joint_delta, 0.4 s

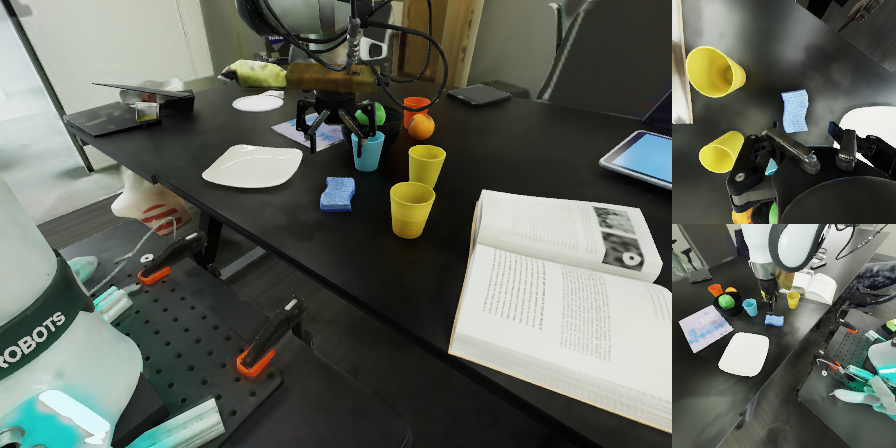R joints -36 32 46 -127 -40 143 9, 524 110 104, 0 0 -100, -50 86 0, 89. Camera 53 -309 395, 60 54 -59, 66 -75 0

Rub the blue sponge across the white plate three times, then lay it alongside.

R545570443530427528540500
